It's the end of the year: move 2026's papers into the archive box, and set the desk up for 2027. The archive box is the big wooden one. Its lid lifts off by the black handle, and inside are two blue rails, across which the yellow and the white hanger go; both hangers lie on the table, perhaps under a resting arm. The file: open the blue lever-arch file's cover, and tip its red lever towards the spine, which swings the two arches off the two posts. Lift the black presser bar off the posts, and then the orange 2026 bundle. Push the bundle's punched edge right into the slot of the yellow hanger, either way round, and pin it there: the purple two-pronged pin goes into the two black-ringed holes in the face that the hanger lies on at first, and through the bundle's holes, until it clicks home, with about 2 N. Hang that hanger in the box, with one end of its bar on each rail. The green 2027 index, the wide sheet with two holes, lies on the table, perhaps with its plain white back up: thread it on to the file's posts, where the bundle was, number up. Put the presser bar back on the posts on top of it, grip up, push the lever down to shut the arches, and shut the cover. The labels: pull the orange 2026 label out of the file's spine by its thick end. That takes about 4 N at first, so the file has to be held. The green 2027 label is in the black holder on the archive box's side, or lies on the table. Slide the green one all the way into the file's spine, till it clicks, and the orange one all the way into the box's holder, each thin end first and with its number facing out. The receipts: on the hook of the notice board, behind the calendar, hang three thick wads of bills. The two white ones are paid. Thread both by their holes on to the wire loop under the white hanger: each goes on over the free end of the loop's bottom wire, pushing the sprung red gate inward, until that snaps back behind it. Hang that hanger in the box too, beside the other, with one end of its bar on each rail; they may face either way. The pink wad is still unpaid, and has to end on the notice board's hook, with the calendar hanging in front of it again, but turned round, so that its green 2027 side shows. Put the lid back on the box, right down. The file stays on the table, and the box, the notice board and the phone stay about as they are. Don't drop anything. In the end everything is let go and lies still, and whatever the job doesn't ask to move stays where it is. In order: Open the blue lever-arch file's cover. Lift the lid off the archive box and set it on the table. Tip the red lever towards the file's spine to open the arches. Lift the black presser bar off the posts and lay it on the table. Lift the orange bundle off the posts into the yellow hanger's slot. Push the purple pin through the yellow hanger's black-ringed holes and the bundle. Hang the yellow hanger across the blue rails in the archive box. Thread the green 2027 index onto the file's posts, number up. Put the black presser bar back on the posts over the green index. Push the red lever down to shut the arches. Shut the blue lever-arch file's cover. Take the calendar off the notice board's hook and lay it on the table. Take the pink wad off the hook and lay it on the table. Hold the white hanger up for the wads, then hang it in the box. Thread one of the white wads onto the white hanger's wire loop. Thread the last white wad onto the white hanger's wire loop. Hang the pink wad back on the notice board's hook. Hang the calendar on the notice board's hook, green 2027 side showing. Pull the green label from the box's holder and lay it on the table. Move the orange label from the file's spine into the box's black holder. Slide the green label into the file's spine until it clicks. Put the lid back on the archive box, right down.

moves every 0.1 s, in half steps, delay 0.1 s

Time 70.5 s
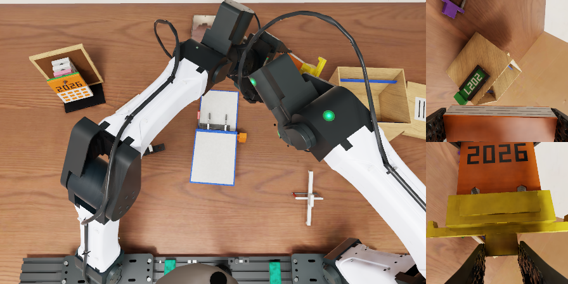C570 R546652328538571560534429562027 L537667352578558523536428560080

L499502492496496501490
L499502492496496501490
L500500490496496499490
L502500488494496499490
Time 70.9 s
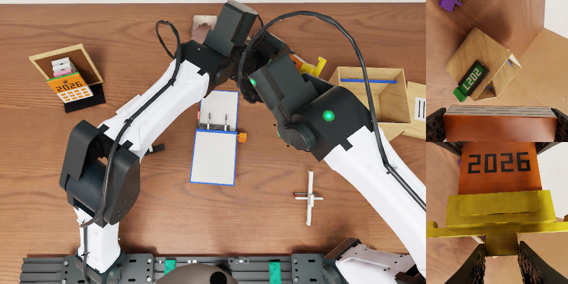C570 R546652328538571560534429562027 L538666350578558522537428559080

L502498488496496499490
L504498490
L503496492
L503498492
